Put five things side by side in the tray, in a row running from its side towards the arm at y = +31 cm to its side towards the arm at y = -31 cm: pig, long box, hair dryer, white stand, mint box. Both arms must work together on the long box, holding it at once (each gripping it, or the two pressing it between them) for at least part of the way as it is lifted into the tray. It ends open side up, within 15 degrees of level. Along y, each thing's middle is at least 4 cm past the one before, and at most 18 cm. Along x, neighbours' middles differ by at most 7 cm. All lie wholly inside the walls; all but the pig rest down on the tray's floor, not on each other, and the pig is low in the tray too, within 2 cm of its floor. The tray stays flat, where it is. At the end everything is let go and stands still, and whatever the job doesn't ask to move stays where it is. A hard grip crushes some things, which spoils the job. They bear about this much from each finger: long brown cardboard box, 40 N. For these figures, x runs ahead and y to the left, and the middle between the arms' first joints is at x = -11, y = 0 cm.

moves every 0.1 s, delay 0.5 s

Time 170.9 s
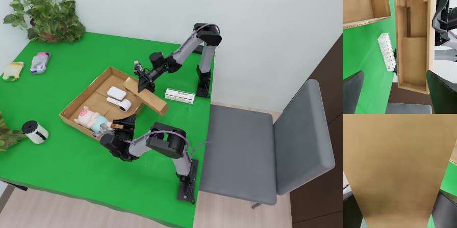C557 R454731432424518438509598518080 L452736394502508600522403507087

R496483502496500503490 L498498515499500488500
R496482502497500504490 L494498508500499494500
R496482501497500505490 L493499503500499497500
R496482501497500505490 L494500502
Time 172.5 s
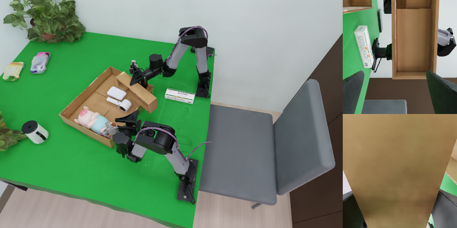C557 R446728436419501442501600500080 L457736400508500600500400500087

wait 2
L501501505500500500460
L502502510499499499460
L501501522499499502472
L499498530500498505495
L496494533502497508500
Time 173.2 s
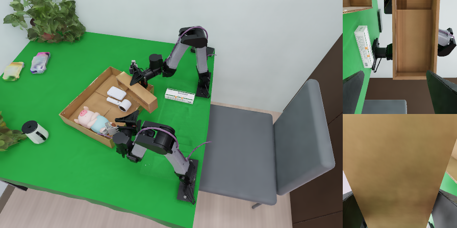C557 R446727436419501441501600500080 L457736400508500600500400500087

L494495533502497507500
L494498530501496504500
L495498529501496503500
L499503520500497500500
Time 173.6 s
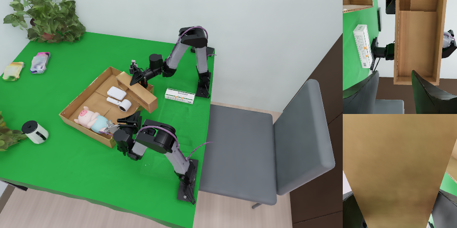C557 R446727436419500441500600500080 L459735408510500599500400500043

L502507513499497497500
L501507505498497497500
L500504502499498498500
L500503500
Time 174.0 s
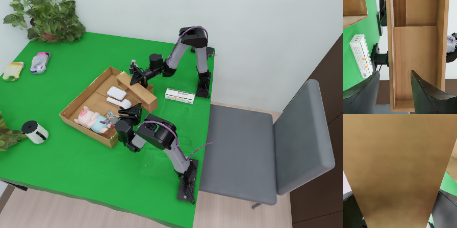C557 R446727436419500441500600500080 L458734417510499600504400499043

L501502499
L501502499
L501502499
L501502499
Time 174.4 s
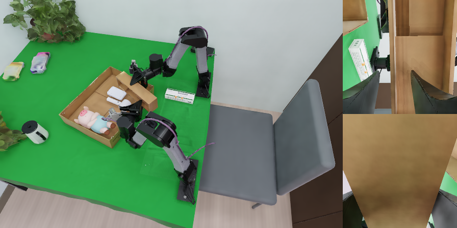C557 R446727436419500441500600500080 L459736420508500600502400500043

L501502499
L502502499
L502503499
L502502499
hold
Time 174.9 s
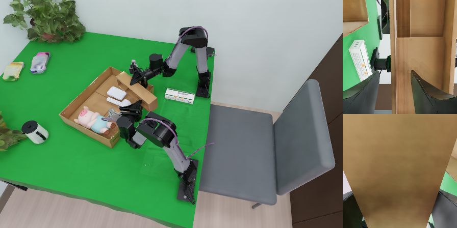C557 R446727436419500441500600500080 L458736420507500600502400500043

hold
hold
L500500500500500500460
L500500500500500500460
L500500500500500500478
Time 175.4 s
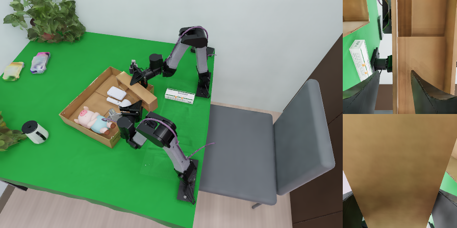C557 R446727436419500441500600500080 L459736420507501600502400500043

L500500500500500500495
L500500500500500500495
L500500500500500500496
hold
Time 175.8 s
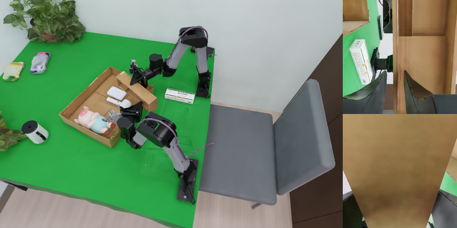C557 R446727436419500441500600500080 L459736420507501600501400500005

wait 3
R491494497500498500490 L491500497500498500495
R482488493500495502490 L481499494500495500495
R463485489500491502490 L464497492500492500495
R448484487500488503490 L451496492500490501495
R439485486500487503490 L441497492500488501495
R437487486500486502490 L439498492500488500495
R438488486500486502490 L439499492500488500495
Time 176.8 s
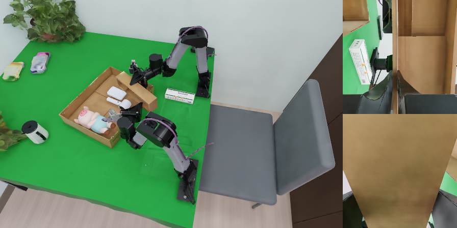C557 R444726435420502439501600501080 L457736419505500600500400500006

R441488487500486503490 L441499492500488500495
R456496491500490501490 L456501496500491500495
R468503496500495499490 L470502500500494500495
R482505499 L483503502
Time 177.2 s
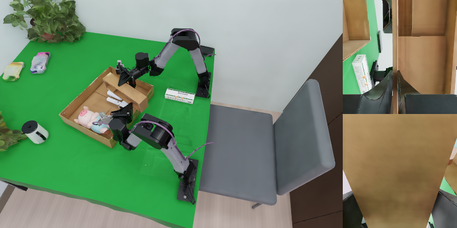C557 R424723430429502430500600502080 L439733416492499600501400499006

R488504499 L489503501
R492503499 L492503500
R493504499 L493503500
R493504499 L493503500
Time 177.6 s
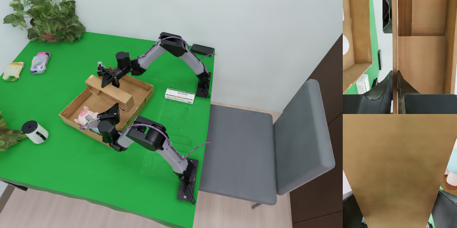C557 R411722428435502424500600502080 L427732415483498599501400499006

R493504499 L493503500
R494504500 L494503500
R496502500 L496502500
R498501500 L498500500
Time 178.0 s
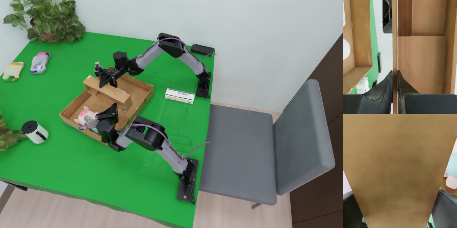C557 R409722428436502423500600502080 L426732415482498598501400499006

hold
hold
hold
R499500501500500500514
